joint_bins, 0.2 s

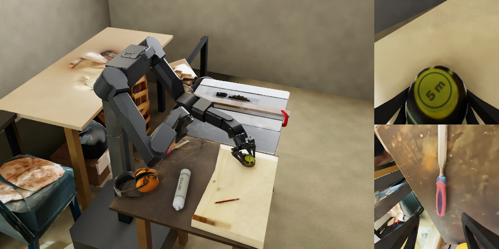R joints -53 25 88 -117 -74 -25 89, 228 -29 116, -33 5 -94, 86 -40 -32, 57. L joints 40 1 -23 48 12 -19 -42, 621 9 46, 56 -41 -72, -59 -80 0, 66. Camera 832 -1461 1262, -29 77 -56, 94 35 0

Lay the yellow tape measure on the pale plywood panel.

128 122 139 132 124 127 118 147 129 127 123 128 132 130 128 66
